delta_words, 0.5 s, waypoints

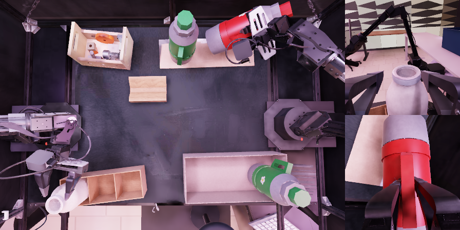R 236 677 318, -28 88 38, -49 -47 73, 14. L -342 616 -191, -17 2 -99, -99 3 17, 57. Camera 857, 0 100 7, 100 0 0

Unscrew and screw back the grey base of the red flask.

R right 7 up 1 away 8 tipaway 1 tipright 1 close 14 L down 1 near 1 cw 1 tipleft 2 open 1
